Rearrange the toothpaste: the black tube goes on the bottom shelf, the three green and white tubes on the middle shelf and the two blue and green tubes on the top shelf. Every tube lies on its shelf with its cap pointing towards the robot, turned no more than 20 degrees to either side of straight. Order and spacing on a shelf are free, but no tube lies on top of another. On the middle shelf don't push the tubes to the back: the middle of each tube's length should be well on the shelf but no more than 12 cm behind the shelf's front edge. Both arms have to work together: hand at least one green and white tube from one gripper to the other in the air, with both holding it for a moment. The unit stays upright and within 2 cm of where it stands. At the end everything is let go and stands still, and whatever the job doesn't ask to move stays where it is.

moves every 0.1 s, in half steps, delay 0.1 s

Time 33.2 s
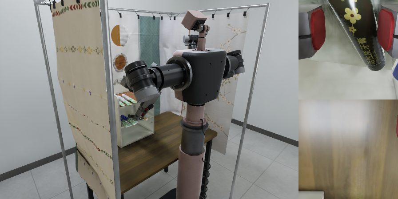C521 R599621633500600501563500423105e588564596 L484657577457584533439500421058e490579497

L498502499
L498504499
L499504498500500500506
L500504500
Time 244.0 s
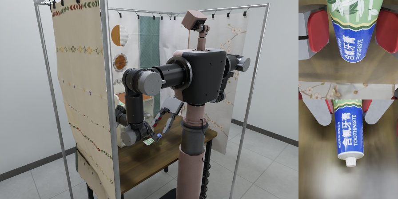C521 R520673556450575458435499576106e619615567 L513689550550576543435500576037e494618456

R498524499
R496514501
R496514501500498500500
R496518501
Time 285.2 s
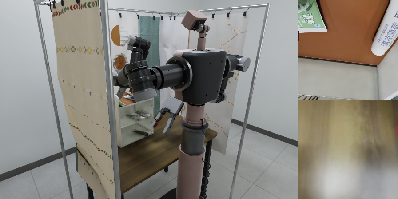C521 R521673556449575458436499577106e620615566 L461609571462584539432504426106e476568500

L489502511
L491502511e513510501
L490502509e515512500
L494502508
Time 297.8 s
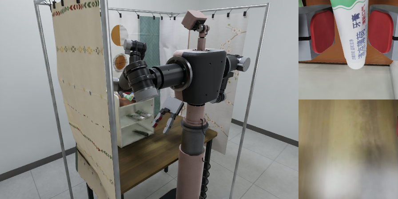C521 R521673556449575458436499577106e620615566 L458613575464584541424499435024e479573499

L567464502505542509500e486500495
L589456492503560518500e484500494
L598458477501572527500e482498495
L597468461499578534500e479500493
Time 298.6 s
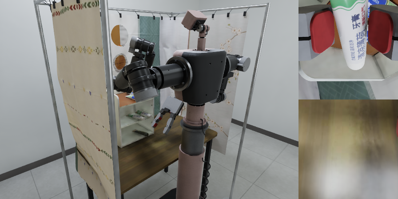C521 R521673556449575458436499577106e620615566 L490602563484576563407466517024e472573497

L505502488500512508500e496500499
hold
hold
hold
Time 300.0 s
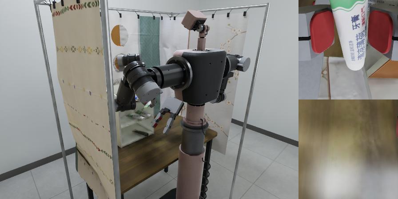C521 R521673556449575458436499577106e620615566 L503627557515583553414485548024e477597484

L518608460491510475500e542576420
L512610453490506480500e544566418
L507606448491502484500e544552419
L504596445492502488500e542542424
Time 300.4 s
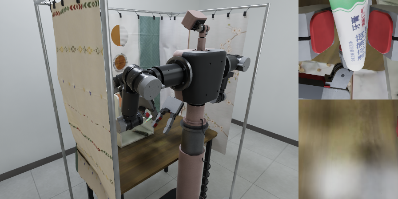C521 R521673556449575458436499577106e620615566 L507649549532583546417501555024e485611469

L502582446494502491500e536530436
L500562456495500495500e528520451
L498538471e517510471
L499514488e507504488
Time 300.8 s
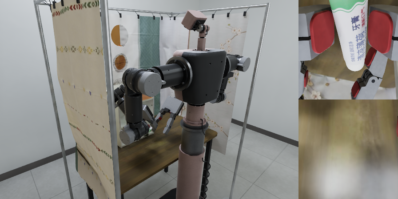C521 R521673556449575458436499577106e620615566 L507664540537583542418508556024e492617457

L501504498
hold
hold
hold
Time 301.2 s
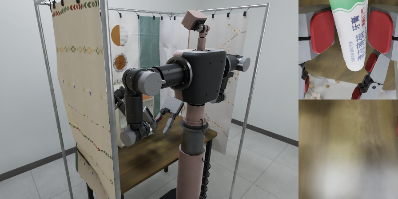C521 R521673556449575458436499577106e620615566 L507665539537583542418508556024e493618455

L501502504502502499500e501500498
L503512512507506502500e509502489
L508524523512510507500e520506476
L516534527517514510500e530506465
L520542528522518513500e539506454
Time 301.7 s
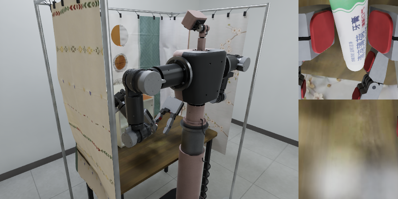C521 R521673556449575458436499577106e620615566 L507668543536581547421500561024e496619452

L520550528523518516500e544504449
L521554523522518519500e545500446
L521554515520518521500e545496446
L519552509518514522500e545494446
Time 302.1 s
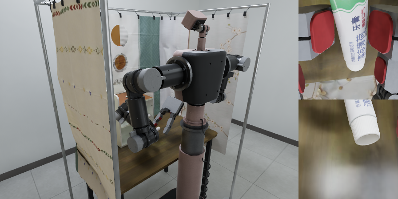C521 R521673556449575458436499577106e620615566 L510678550532577556431478569024e504619442

L517546502516512521500e543490451
L514540496513512517500e535490459
L511532495508508514500e525492470
L507520494505504509500e516494481
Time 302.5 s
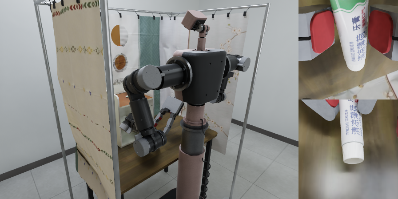C521 R521673556449575458436499577106e620615566 L512687550526574562443460572024e512618433

L505506496e506498492
hold
hold
hold
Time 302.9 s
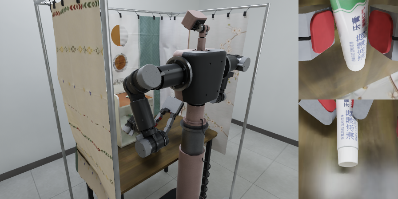C521 R521673556449575458436499577106e619615566 L513689550525574562445458572024e513617431

hold
R498510501492500494500
R498518501487500489500
R497510503492500494500
R496510501494500493500
R498516499491498490500
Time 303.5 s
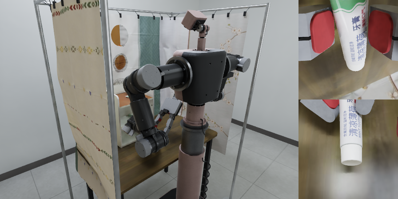C521 R521676556454575453436508576106e616613569 L513689550525574562445458572024e513617431

R496514501492498492500
R496512501492500494500
R498512501492500494500
R498510501492500494500
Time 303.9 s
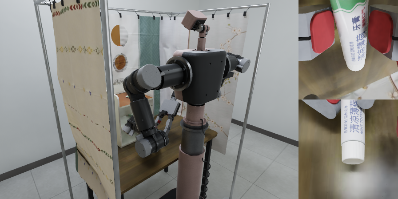C521 R521680556459575448436516575106e611610573 L513689550525574562445458572024e513617431

R498508501494500493500
R498508501496500495500
R498508501
R500508500498500499500
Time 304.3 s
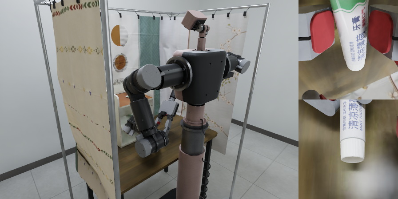C521 R521682556462575446437522574106e608608576 L513689550525574562445458572024e513617431

R500506500
R500506500
R500506500498500499500
R500504500
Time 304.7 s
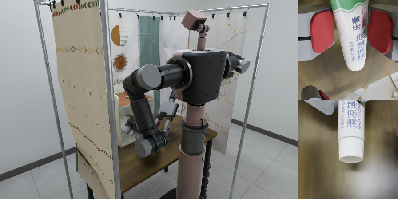C521 R521683556462574444437523574106e608607577 L513689550525574562445458572024e513617431

R498504501
R500504500
R500504500
R500504500
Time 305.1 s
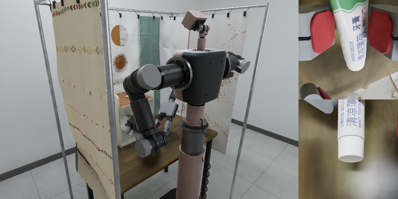C521 R521684556462574444437524574106e607607577 L513689550525574562445458572024e513617431

R500506500
R500506500
R500504500
R500504500
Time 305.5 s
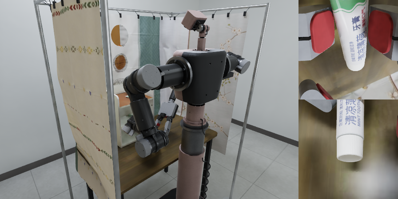C521 R520685556462574444437524574106e607607577 L513689550525574562445458572024e513617431

R500504500
R500504500
hold
hold
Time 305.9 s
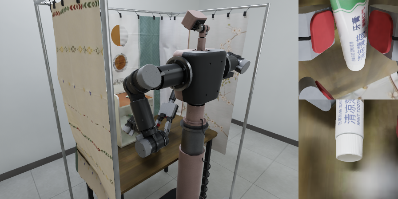C521 R520686556462574444437524574106e607607577 L513689550525574562445458572024e513617431

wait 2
R500504500
R501506502
R501506502
R501506502501500498500
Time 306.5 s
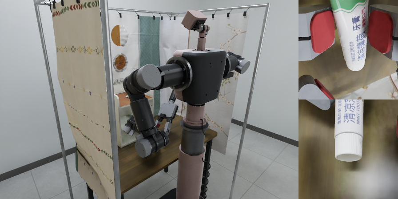C521 R520686556462574444437524574106e607606577 L513689550525574562445458572024e513617431

R501504502
R501504502502500499460
R500506500500500500460
R500504500500500500466
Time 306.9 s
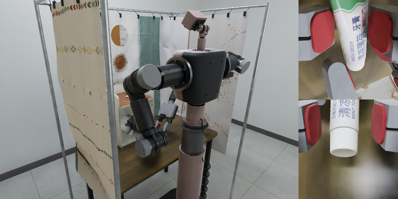C521 R520687557463575445437524574060e607606578 L513689550525574562445458572024e513617431

R501504502502500499460
R501504502
R501504502
R500504500499500498495
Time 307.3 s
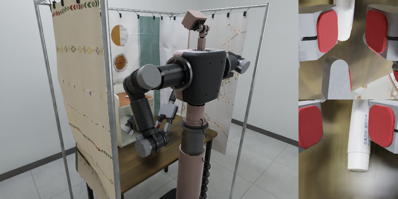C521 R521688557463575445437523574026e607606578 L514688550525574563445457572024e513617431

hold
R500500500500500500506
hold
hold
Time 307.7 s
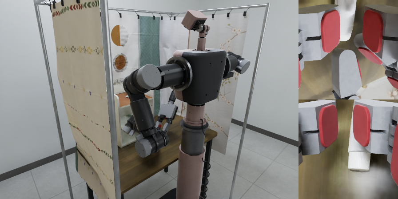C521 R521689557464576445437524574022e606606578 L514688550525574563445457572024e513617431

R500498500
hold
R500502500
R498502499
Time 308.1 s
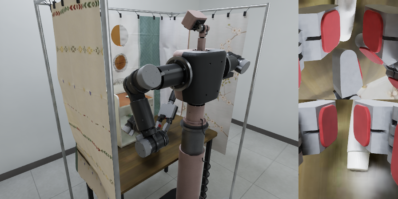C521 R521689557464576445437523574022e606606578 L514688550525574563445457572024e513617431

R499502498
R499502498
R497502497
R498502499
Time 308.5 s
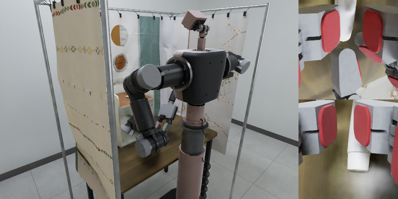C521 R520689557464575445437524574022e606606578 L514688550525574563445457572024e513617431

hold
hold
hold
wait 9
R503496503500500500540 L499496496
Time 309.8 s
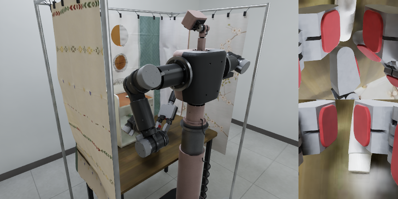C521 R520690557464575445437524574023e606606578 L514688550525574563445457572024e513617431

R506492507500500500540 L498492492
R504494507508504506540 L496490493500500500540
R502498508514508513540 L494490491498500501540
R505504503513506511528 L488490487496498499540
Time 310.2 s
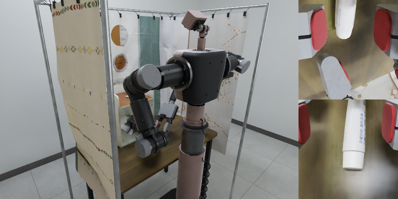C521 R520688559460576449438518576086e609608575 L514687549525574563445458572057e513617430

R503506503511506509509 L481490484496496499540
R501504502511506509500 L477490484494498500527
R502506501510506508500 L477490484494498500509
R501504502505504505500 L483492492
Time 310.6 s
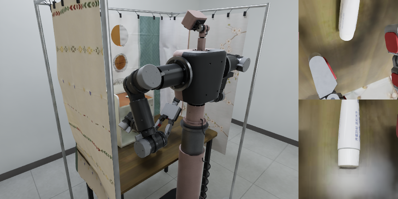C521 R520689559452577458440507580105e617614567 L510685545525576560443462573105e512618431

R502506499503502503500 L485492490496498499500
R500508500 L482490486493498498500
R502508499503502503500 L478490487494496500500e472506505
R501506502 L480490487e473506501
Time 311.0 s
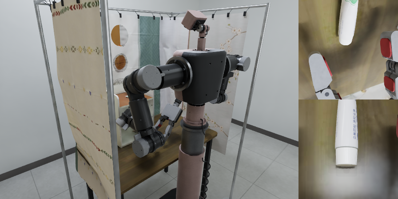C521 R520690560449577461442503581105e621615564 L507683542525579557441465573106e509618433

R502506499502500501500 L482492488496500499500
R498504501505500503500 L487494489496498499500
R498504501 L486494494496498501500
R501504498 L490494492
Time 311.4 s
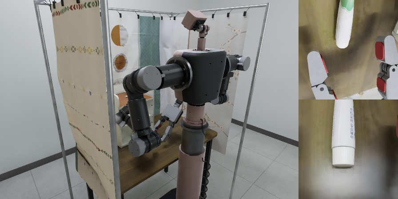C521 R520691560448577463442500582105e623616562 L504681540524580555440468574106e505619433

L488494493498498499500
R500502500 L488494493e475504501
L490496494496498499500e473504499
R500502500 L490498492
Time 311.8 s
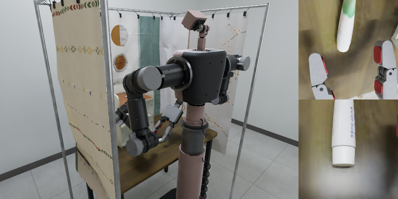C521 R520691560447577463442499582105e623616562 L501681538524581553439470573106e502620434

L491494496
R500502500 L492496494
L495498495498500501500
R500502500 L495498495
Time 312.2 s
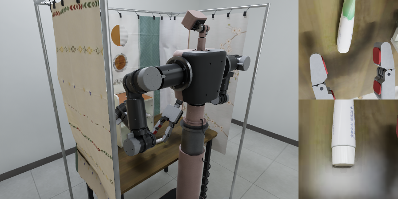C521 R520692560447577464442499582105e623616562 L500680537524582552439471574106e499620434

L493496498498498501500
L495498497e481500497
R500502500 L498498499e476500496
L497500497
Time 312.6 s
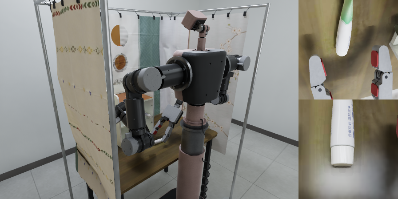C521 R520692560447577463442499582105e623616562 L498680536523583551438472573106e497620434

L495498497498500499500
R500502500 L495498497
L496498499
L497498497
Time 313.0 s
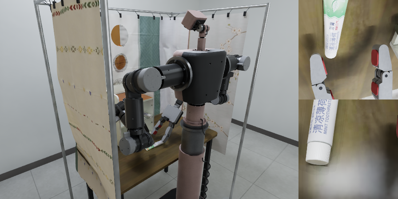C521 R520692560447577464442499582105e623616562 L498679536524583550438473574106e495620435

L497498497
L497500497498500501500e479500498
R500502500 L497498497e477500498
R500500500 L500500500500500500500
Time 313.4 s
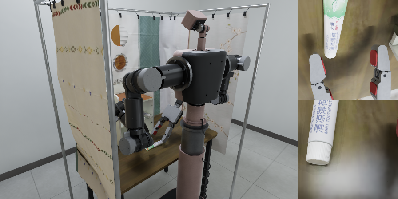C521 R520692560447577464442499582105e623616562 L498678536524583550437474573106e495620435

L500500500500500500500
L507504504
L508504506
L505500503
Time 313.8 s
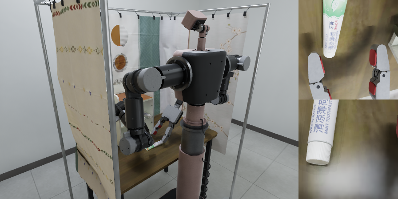C521 R520692560447577464442499582105e623616562 L498679536524583550437474573106e495620435

hold
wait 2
R506504490500502500476
R508506483500506500476
R508506485500504500511
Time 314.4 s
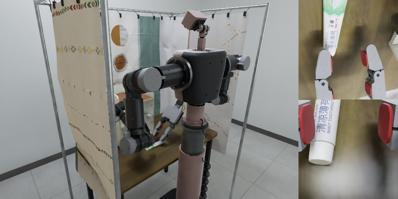C521 R521693559447577464443499582074e624617560 L498679537524583550437474573106e495620435

R506504486500504500482
R506504486500504500482
R506504484498504501508
R505508486
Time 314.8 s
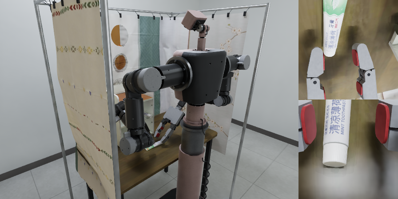C521 R522694556446577466446499584065e627617556 L499679537524583550437474573106e495620435

R505510488500502500500
R504508491
R500508494
R498508499
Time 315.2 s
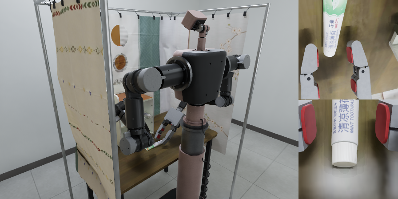C521 R523695554445577466447499585065e629617554 L499679537524583550437474573106e495620435

R499510498
R499508498
R499506498
R498506499
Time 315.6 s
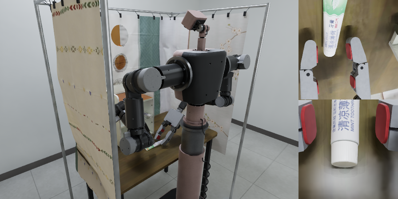C521 R523697554445577466447499585065e629617553 L499679537524583550437474573106e495620435

R498506499
R500504500
R500504500
R498506501
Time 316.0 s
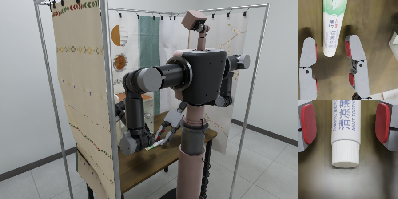C521 R523698553445577466447499585065e629617553 L499679537524583550437474573106e495620435

hold
R499502498
R500504500
R500504500
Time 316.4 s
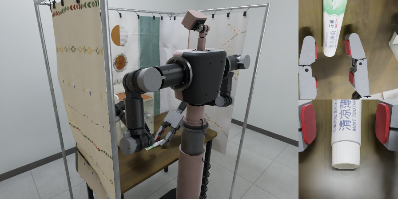C521 R522699553445576466447500585065e629617553 L499679537524583550437474573106e495620435

R500504500
R500504500500502500460
R500502500500500500460
R499502498
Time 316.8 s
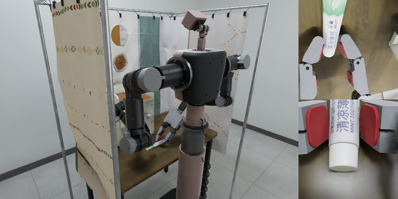C521 R522700553445576466447499585024e629617553 L499679537524583550437474573106e495620435

R498504499
R498504499
R499506502
hold
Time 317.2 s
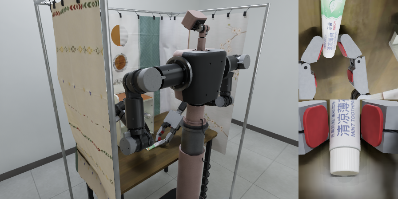C521 R522700553445576466447500585025e629617553 L499679537524583550437474573106e495620435

R503498503
R502496501
hold
hold
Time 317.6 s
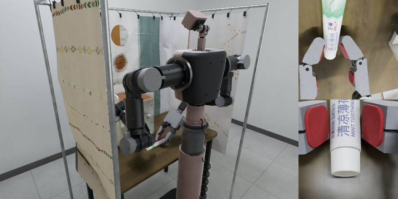C521 R522699553445576466447499585025e629617553 L499679537524583550437474573106e495620435

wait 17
R500496500
R502492499
R500482500
R500474500
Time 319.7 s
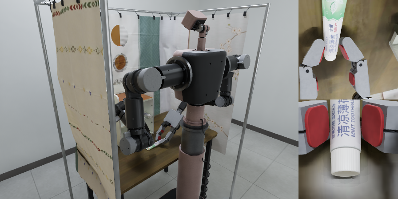C521 R522698553445576466447499585025e629617553 L499679537524583550437474573106e495620435

R498482501
R498482501
R500474500
R500470500
